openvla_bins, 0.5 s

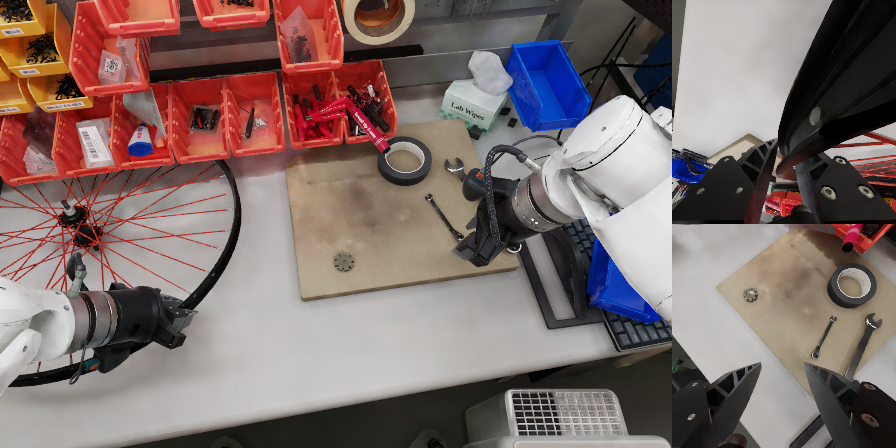R 206 26 691, -29 30 91, 55 -73 41, 50. L -232 132 706, 42 9 91, -80 -44 41, 12. Camera 771, 0 -49 -87

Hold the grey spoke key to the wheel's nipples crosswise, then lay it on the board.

128 128 128 128 128 128 152 127 128 128 128 128 128 91
